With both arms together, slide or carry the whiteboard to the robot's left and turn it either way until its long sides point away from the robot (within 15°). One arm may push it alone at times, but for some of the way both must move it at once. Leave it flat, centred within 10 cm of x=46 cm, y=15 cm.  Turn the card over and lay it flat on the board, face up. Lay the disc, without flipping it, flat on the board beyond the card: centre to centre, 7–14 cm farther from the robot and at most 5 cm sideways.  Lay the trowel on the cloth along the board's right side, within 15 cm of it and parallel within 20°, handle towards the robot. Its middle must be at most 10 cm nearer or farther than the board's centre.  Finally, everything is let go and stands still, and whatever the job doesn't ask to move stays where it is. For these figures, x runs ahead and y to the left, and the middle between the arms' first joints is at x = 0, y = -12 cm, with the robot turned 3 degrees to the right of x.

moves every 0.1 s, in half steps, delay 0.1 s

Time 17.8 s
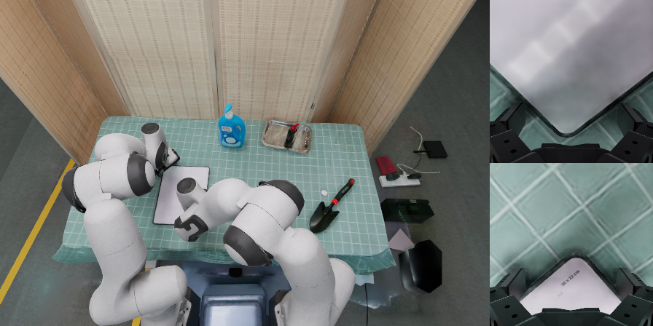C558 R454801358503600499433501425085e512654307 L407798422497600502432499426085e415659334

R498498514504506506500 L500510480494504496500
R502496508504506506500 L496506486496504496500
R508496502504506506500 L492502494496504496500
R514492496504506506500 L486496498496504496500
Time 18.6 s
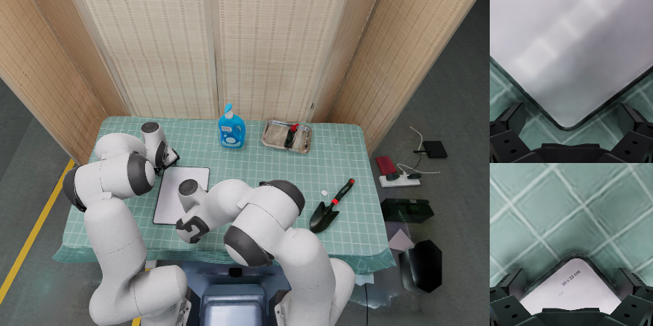C558 R454800358500600501433501425085e513652306 L406798424497600501432498427085e414660334

R530406478500506502500 L478416502498504496500
R530418478498506500500 L484426494
R532438478496506498500 L488444488
R534462478496506498500 L492466482496502494500
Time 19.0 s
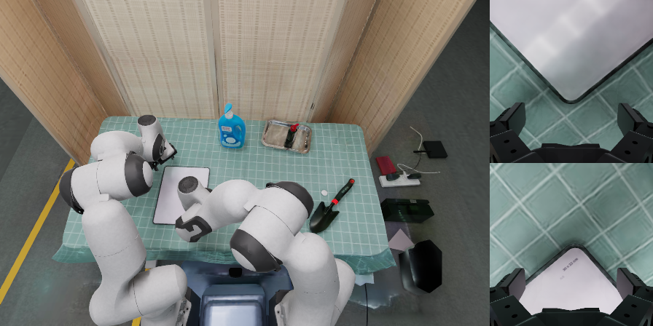C558 R454792359499600502433501426085e516649303 L404791427496600501432498427085e414658333

R534480478496506496500 L494482478496502494500
R532488480496506496500 L494488478496502494500
R528488482496506496500 L494488480496502494500
R526486484496504498500 L494488480496502494500
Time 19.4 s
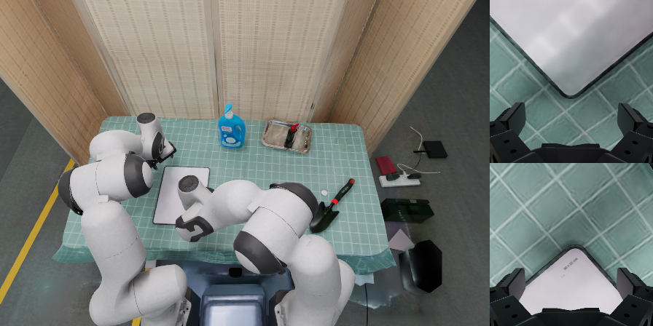C558 R455790358499600502433501426085e518647302 L404789427496600501432498427085e414657332

R526486484496504498500 L494488480496502494500
R526486484496504498500 L494488482498502494500
R526486484496504498500 L494488482498502494500
R526486484496504498500 L494488484498502494500
R526486484496504498500 L496488484
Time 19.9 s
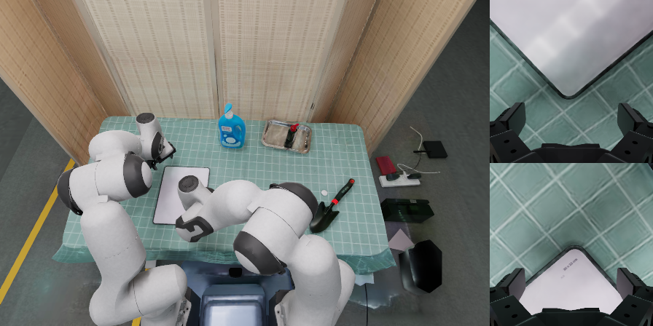C558 R455790358499600502433501426085e518647302 L404789426496600500431498427085e414657332

R524486486496504498500 L498488484
R518488490 L498488484
R510490494 L498488484
R504496496 L498488486
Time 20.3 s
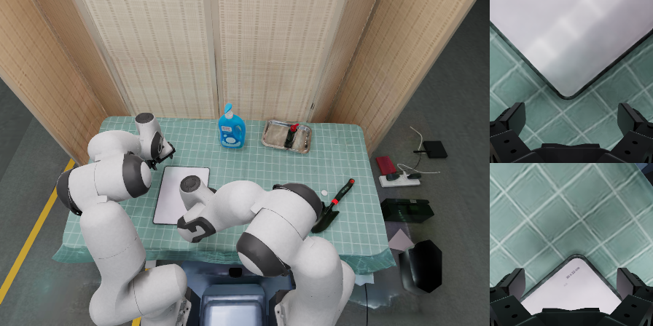C558 R458788356500600501432501427085e520646301 L403789426497600500431498428085e414657332

L498490486
L500492486
L500492486
L500492486
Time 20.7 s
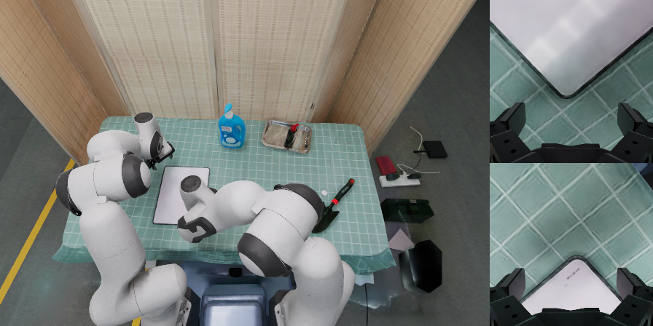C558 R458788356500600501432501427085e520645300 L403788426498600500431498428085e413657331

L498492488
L498494492
L500496496
hold
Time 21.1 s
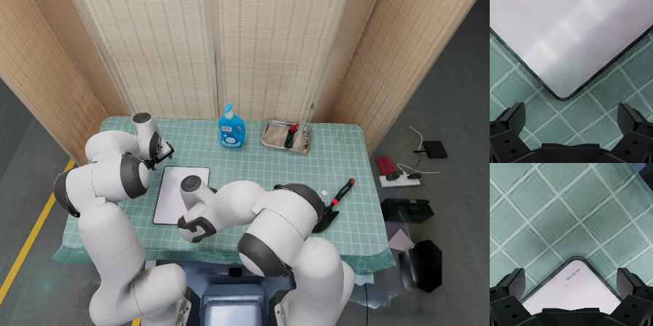C558 R458788356500600500431500427085e520645300 L403787424499600500431499428085e413656330

hold
L502504502
hold
hold
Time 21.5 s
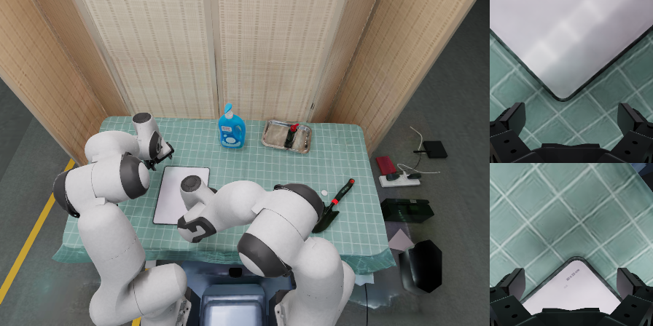C558 R458788356500600500431500427085e520645300 L403787424499600499431499428085e413655330

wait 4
R506490500500500500493 L500490502500498498500
R514478498500502500493 L500478502498498494500
R532466496500504500495 L510456496494494486500
R550458494500506500500 L516438494492492480500
R574460490500510500500 L530428486490488472500
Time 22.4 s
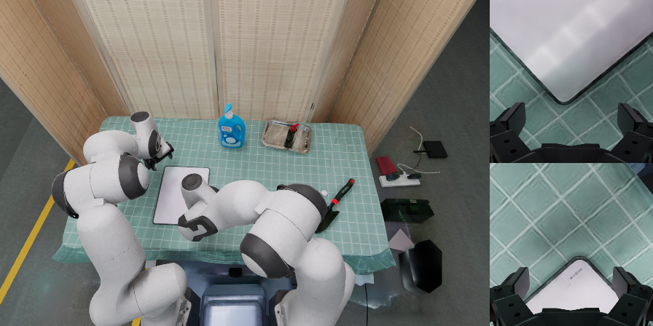C558 R460786356500600500431500428078e522644299 L405785423503600498432500426085e413655329

R590466488502514500500 L542426478488486466500
R602478486502516500500 L558438468486486462500
R606488484502516500500 L566450464484484458500
R606494486502516502500 L572460460484484458500
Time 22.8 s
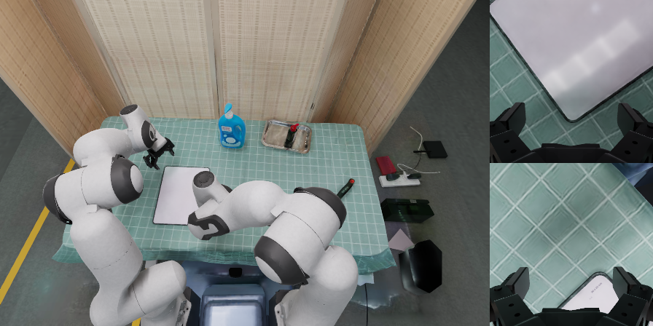C558 R472781355501600499426500433078e530639295 L412775419522597492439507421085e411651324

R602498488504516502500 L574464458484484458500
R600498490504516504500 L574466456484482458500
R600498490506514504500 L572466452482482458500
R598498490506514504500 L572466450482482458500
